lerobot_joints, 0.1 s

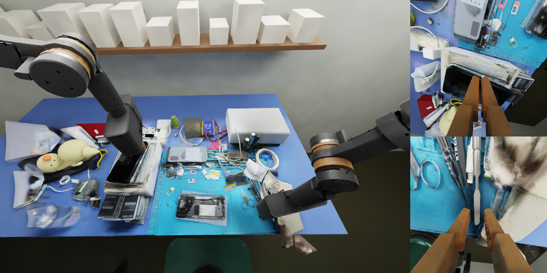R joints 57 96 109 116 -59 15 62, 313 -212 28, 0 0 -100, 21 -98 0, 15. L joints -65 74 28 -108 -127 68 1, 474 207 168, 0 0 -100, -97 -26 -1, 2. Base. Camera 231 -2 538, 60 2 -80, 0 -100 -2
{"right_j1.pos": 56.6, "right_j2.pos": 96.1, "right_j3.pos": 109.3, "right_j4.pos": 116.3, "right_j5.pos": -58.6, "right_j6.pos": 14.7, "right_j7.pos": 61.6, "right_grip.pos": 21, "left_j1.pos": -65.2, "left_j2.pos": 73.9, "left_j3.pos": 28.3, "left_j4.pos": -107.7, "left_j5.pos": -126.7, "left_j6.pos": 68.3, "left_j7.pos": 1.1, "left_grip.pos": 3, "forward.pos": 0.0, "left.pos": 0.0, "turn_left.pos": 0.0}

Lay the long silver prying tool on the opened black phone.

{"right_j1.pos": 56.3, "right_j2.pos": 96.5, "right_j3.pos": 109.0, "right_j4.pos": 116.2, "right_j5.pos": -58.7, "right_j6.pos": 14.2, "right_j7.pos": 61.8, "right_grip.pos": 21, "left_j1.pos": -65.2, "left_j2.pos": 73.9, "left_j3.pos": 28.3, "left_j4.pos": -107.7, "left_j5.pos": -126.7, "left_j6.pos": 68.3, "left_j7.pos": 1.1, "left_grip.pos": 2, "forward.pos": -0.1, "left.pos": 0.0, "turn_left.pos": 0.0}
